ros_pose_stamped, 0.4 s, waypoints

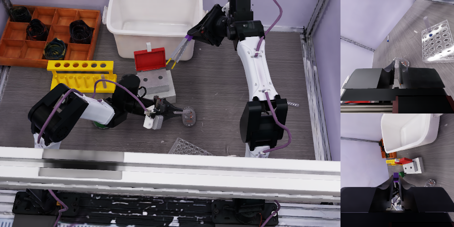R 462 -127 302, 58 60 -55, -11 -61 -78, 14. L 293 -90 108, -11 -98 -17, -71 20 -68, 10. Camera -391 -88 1284, 50 2 -87, 5 -100 0
right_pose: {position: {x: 0.4620, y: -0.1265, z: 0.3015}, orientation: {x: -0.863, y: 0.181, z: -0.252, w: 0.400}}
right_gripper: {position: 0.0143}
left_pose: {position: {x: 0.2933, y: -0.0898, z: 0.1078}, orientation: {x: 0.264, y: -0.718, z: 0.576, w: 0.288}}
left_gripper: {position: 0.0104}

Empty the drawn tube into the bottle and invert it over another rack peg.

right_pose: {position: {x: 0.4620, y: -0.1265, z: 0.3014}, orientation: {x: -0.862, y: 0.182, z: -0.252, w: 0.400}}
right_gripper: {position: 0.0117}
left_pose: {position: {x: 0.2974, y: -0.0918, z: 0.1123}, orientation: {x: 0.413, y: -0.686, z: 0.503, w: 0.325}}
left_gripper: {position: 0.0000}
